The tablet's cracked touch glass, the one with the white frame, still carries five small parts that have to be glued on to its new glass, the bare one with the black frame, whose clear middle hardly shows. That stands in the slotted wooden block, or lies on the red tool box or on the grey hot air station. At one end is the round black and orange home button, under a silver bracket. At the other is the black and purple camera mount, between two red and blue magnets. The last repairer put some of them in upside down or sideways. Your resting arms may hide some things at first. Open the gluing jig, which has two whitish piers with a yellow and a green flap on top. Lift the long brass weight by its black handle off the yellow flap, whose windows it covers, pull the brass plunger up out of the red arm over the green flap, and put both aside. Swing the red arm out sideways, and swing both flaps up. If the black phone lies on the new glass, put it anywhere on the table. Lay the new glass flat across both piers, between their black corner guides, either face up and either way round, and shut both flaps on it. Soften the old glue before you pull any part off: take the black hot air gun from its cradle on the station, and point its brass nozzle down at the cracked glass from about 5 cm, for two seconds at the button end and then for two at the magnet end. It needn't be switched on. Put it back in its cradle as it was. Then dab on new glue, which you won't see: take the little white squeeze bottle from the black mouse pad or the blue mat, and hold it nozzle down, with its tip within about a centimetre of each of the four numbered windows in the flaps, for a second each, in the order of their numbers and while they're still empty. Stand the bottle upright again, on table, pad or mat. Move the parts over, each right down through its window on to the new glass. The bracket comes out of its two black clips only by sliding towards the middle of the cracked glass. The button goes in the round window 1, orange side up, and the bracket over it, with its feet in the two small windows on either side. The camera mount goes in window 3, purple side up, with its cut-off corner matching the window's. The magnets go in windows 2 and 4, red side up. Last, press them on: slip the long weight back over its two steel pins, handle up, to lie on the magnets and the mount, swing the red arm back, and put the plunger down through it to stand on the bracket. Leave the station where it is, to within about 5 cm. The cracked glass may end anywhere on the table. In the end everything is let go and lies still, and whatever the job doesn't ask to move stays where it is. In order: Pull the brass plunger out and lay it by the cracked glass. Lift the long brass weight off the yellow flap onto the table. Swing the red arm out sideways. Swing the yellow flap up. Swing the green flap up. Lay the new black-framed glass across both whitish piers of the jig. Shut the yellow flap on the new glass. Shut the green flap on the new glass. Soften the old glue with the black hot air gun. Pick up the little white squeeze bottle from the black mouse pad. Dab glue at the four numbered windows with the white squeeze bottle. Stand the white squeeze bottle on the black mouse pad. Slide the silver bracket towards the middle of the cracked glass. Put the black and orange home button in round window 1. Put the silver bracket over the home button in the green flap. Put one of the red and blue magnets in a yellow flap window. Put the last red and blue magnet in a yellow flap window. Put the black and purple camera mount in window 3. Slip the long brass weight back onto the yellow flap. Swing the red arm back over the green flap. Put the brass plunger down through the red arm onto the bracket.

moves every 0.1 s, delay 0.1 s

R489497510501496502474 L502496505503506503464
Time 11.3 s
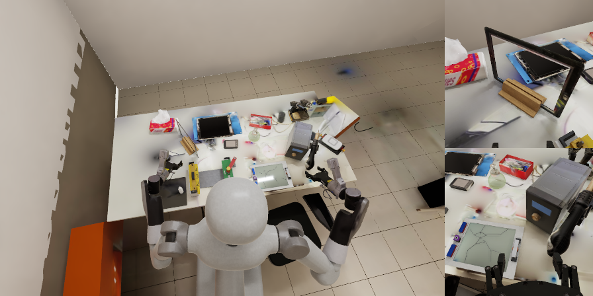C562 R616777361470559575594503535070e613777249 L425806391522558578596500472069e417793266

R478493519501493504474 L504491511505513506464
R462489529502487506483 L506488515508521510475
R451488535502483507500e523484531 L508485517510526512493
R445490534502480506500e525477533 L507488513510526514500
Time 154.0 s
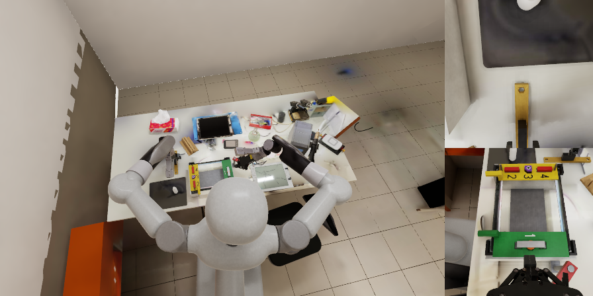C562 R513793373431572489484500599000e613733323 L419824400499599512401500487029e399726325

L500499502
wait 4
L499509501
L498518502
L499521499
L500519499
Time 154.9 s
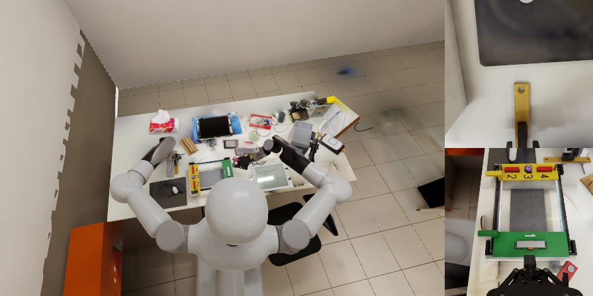C562 R513793373431572489484500599000e613733323 L418828401499599513401501487029e400727325

L500511499499500500470
L499504498499500500470
L499500499500500500481
L500500499500500500486
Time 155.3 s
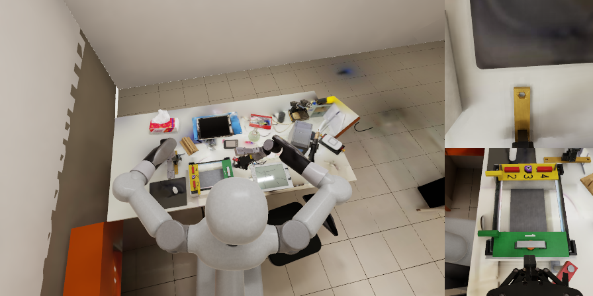C562 R513793373431572489484500599000e613733323 L418831401499599512401500487014e401729326

L500500499500500500486
L500501499500500500486
L500491498
L500481497
L503462495
L505451492
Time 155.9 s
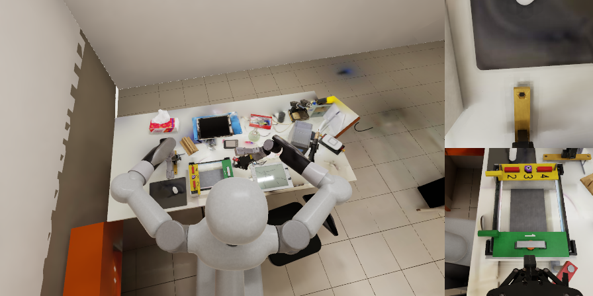C562 R513793373431572489484500599000e613733323 L418825399498599511401499487014e398725324

L506445492
L506444491
L518452482
L529461473
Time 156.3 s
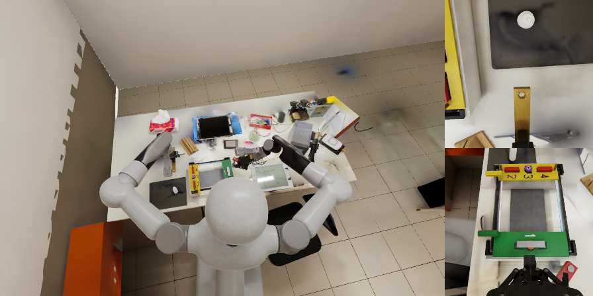C562 R513793373431572489484500599000e613733323 L421804394498599512401499486014e394717318

L541478464
L546490461
L550498457
L550499457499500500490
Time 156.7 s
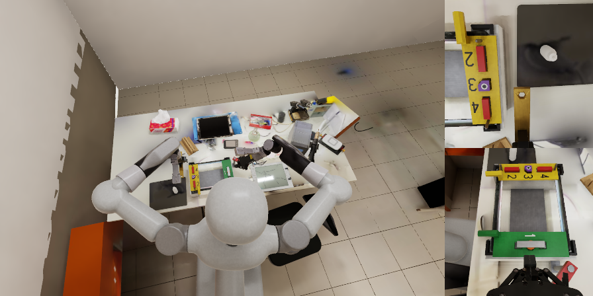C562 R513793373431572489484500599000e613733323 L439799379498599513401500486014e392713314

L542504464
L535509471
L519515483
L507518492e506496506
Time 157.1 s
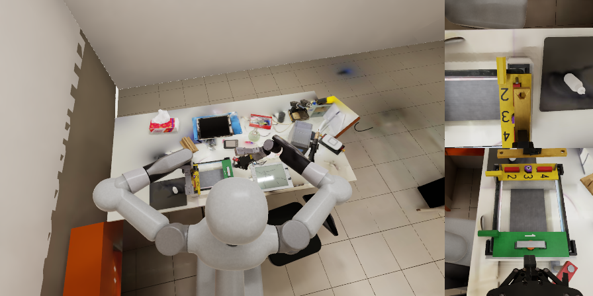C562 R513793373431572489484500599000e613733323 L452803367498599512401500486014e393712315

L500511498e504494503
L498502501
L499498502
hold
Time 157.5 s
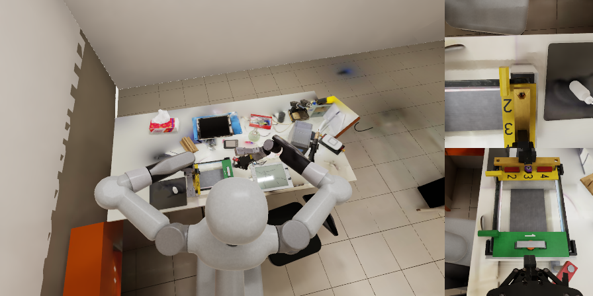C562 R513793373431572489484500599000e613733323 L452806367498599511401500486014e394711317

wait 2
L500500502
L500500503
L500501503500499500490
L500502502
L500505501
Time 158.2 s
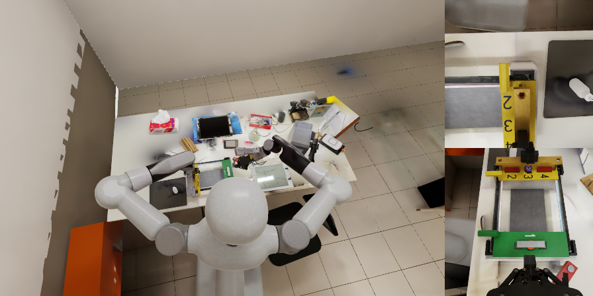C562 R513793373431572489484500599000e613733323 L452806368498599512401500485014e395711317

L500506500e503496502
L500507499e503497502
L500506500
L500508501
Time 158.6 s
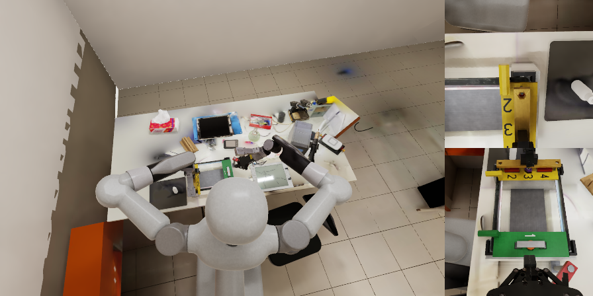C562 R513793373431572489484500599000e613733323 L452808368498599512401500485014e396710318

L500509500
L500506500
L500502500
hold
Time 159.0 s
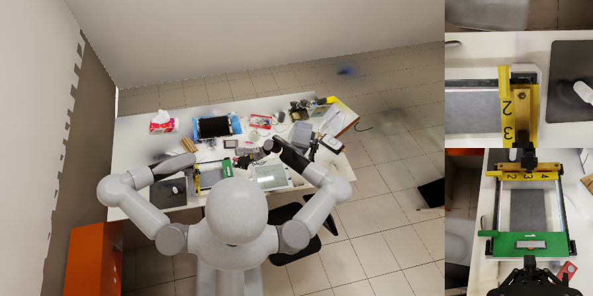C562 R513793373431572489484500599000e613733323 L452810368498599512401500485014e396711319

hold
R508504509501503494500 L500501500500500500518
R515509518502505489500 L500501500500500500518
R524512531504507483500 L500501500500500500516
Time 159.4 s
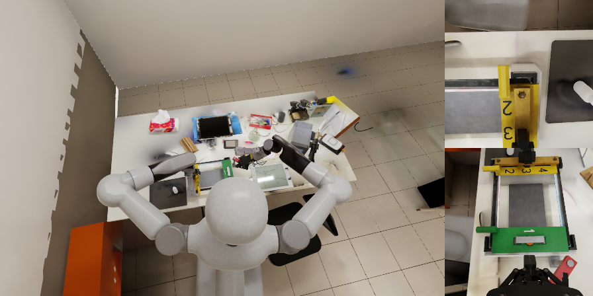C562 R517795376437577492488500599000e611732324 L452810368498599512401500485026e396711319

R530514537504509478500 L500501500500500500505
R529516537504509478500 L500495500
R526519535504508480500 L500490499
R514525520502505489500e486507510 L501478499500500498500
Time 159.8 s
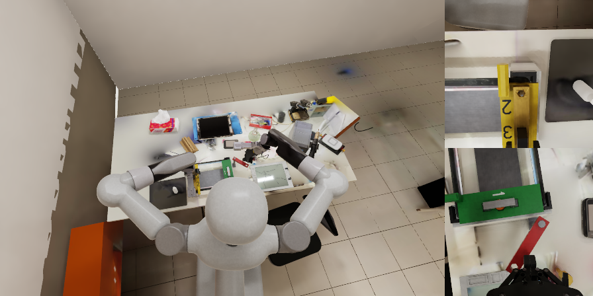C562 R528802389459591502499498600000e607728328 L452809368497599512401499485031e395711318

R503529507501502496500e494517505 L501470498500500496500
R498522487 L501468500502500489500
R495509475 L501470500503500482500
R490500473 L499473499503499479500
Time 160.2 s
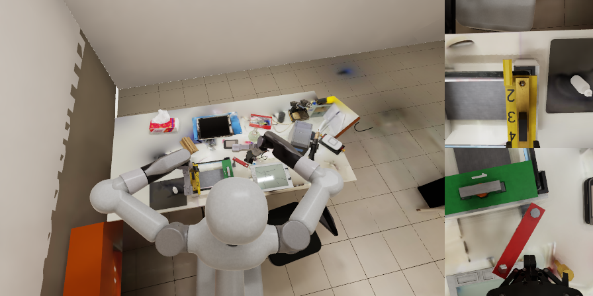C562 R530811389466594505503496600000e605732330 L452799368508599513401510486031e391710311

R486500473 L499475500503499479500
R480500475 L499481500503500484500
R478500478 L497486501502499489500
R474500483 L498492500501499495500
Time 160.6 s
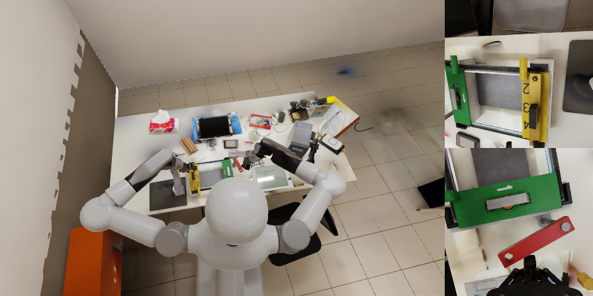C562 R524811380466594505504496600000e607733328 L452790368533593517407535487031e382715298

R471500486 L499497500
R474500491e487511508 L501498500
R478500494e488510508 L502499499
R481500496
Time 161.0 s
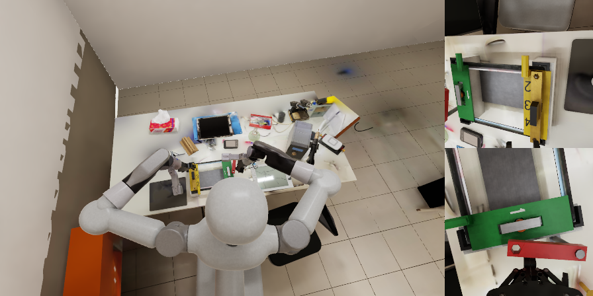C562 R515811376466594505503496600000e603735331 L452789368535592517408537486031e381716296

R484500499
R491500500
R496500500
hold
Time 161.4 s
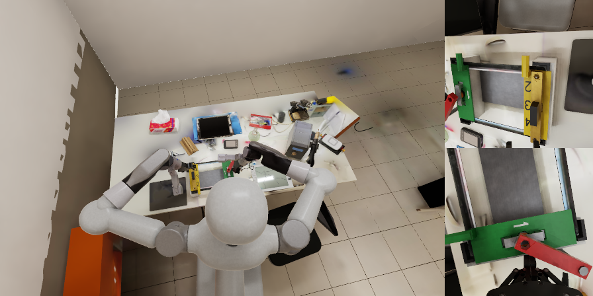C562 R511811375466594504503496600000e600736332 L452789368535592517408537486031e381716296

hold
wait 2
R503493500
R507486500
R518477507500502500540
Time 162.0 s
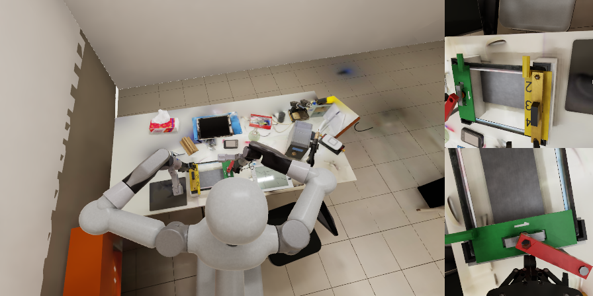C562 R511810375466594504502497600000e601736332 L452789368535592517408537486031e381716296

R527473513500505500540
R538480527500511500535
R543489536499515500515
R547494540499517500500
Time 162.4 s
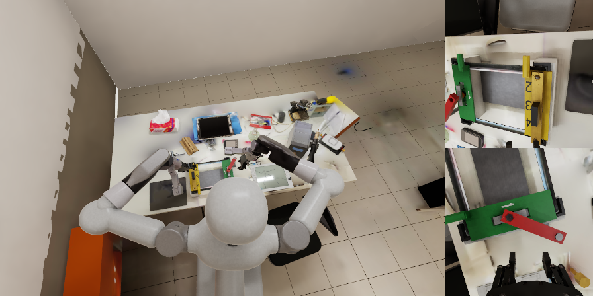C562 R522802382466594506512498599041e606731329 L452789368535592517408537486031e381716296

R546495539499517500500
R542502537499515500500
R537509536499513500500
R524522529499507500500
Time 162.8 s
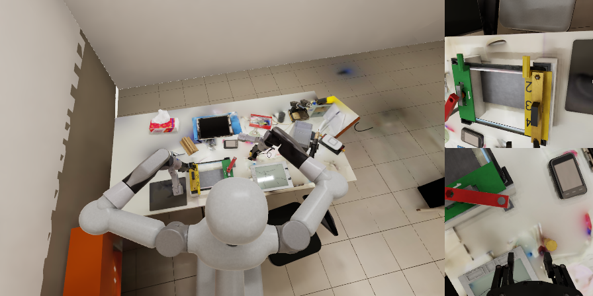C562 R539801397468594512534499594044e608731327 L452789368535592517408537486031e381716296

R513532523
R505530513
R504522509e492515505
R502511504e496511502
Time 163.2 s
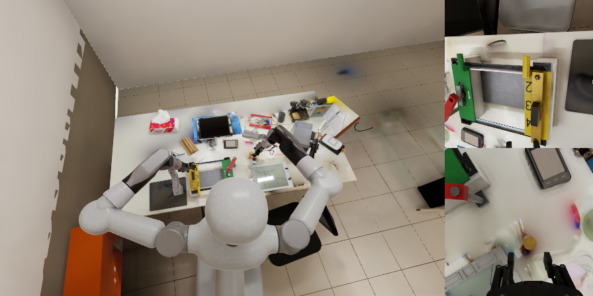C562 R545811406469594513537499593044e605735330 L452789368535592517408537486031e381716296

R499504500
hold
hold
hold
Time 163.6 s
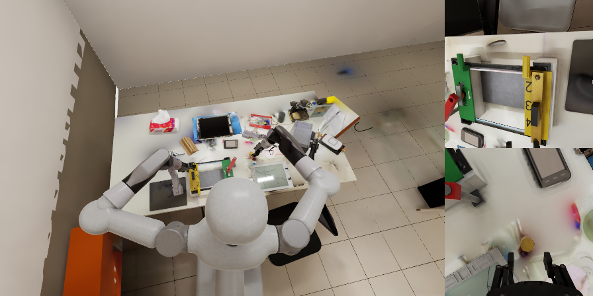C562 R545813407468594513537500593044e603737330 L452789368535592517408537486031e381716296

hold
R496508501
R492515503
R491519502
R493517502
R494516501
